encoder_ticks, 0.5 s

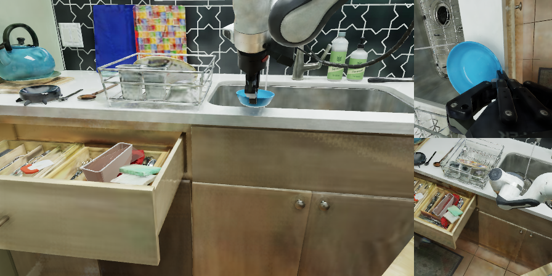R joints 7 7 10 -123 -33 133 3, 579 100 50, 23 -35 -91, -53 73 -42, 3. Camera 40 709 271, 71 -58 -39, -63 -78 0
2127,2122,2165,652,1671,3566,2080,3

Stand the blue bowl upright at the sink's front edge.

2134,2144,2161,642,1621,3595,2139,0
